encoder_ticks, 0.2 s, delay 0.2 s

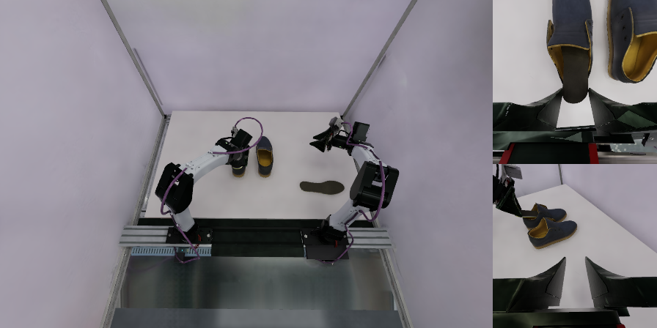R joints -18 100 68 -12 -73 -41, 422 -279 182, 49 85 -20, 86 -50 -2, 40. L joints -37 99 76 -40 -15 -27, 332 96 113, 50 -5 -86, -11 -99 0, 54. Camera -156 48 946, 50 0 -87, 1 -100 0
1848,3185,2822,1915,1218,1577,40,1632,3174,2915,1594,1877,1742,54

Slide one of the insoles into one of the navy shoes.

1848,3185,2822,1915,1218,1577,40,1643,3187,2889,1671,1874,1769,14
